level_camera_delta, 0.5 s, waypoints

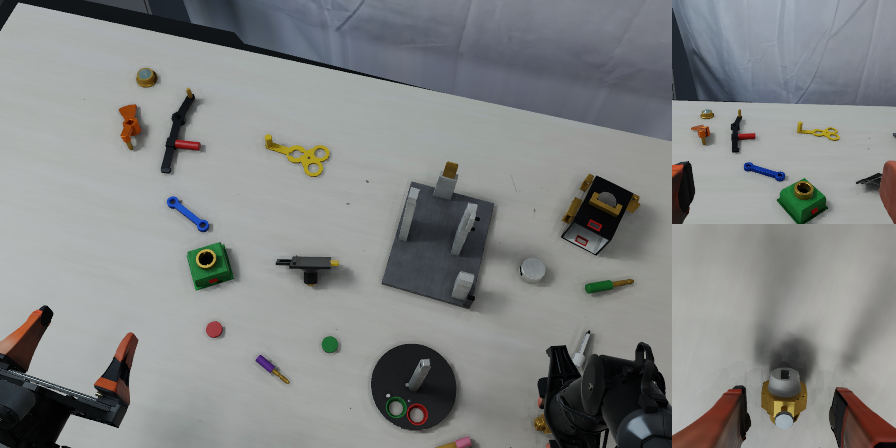R 281 861 120, 0 100 -1, 7 -1 -100, 46. L -277 692 193, 31 11 94, 95 -6 -31, 100. Camera 895, 0 91 42, 100 0 0

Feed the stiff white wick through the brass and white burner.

R499514501500500500499
